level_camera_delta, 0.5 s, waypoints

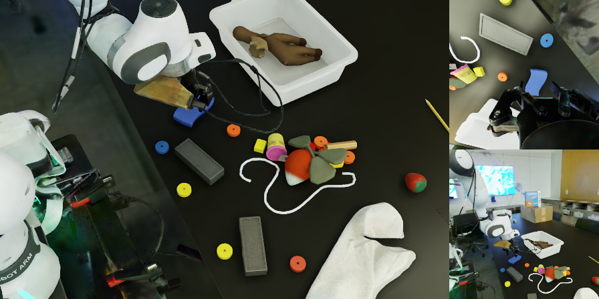R -94 969 848, 9 99 14, -92 3 39, 73. Camera 1048, 0 81 59, 100 0 0

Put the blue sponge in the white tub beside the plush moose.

R486530512502504502501
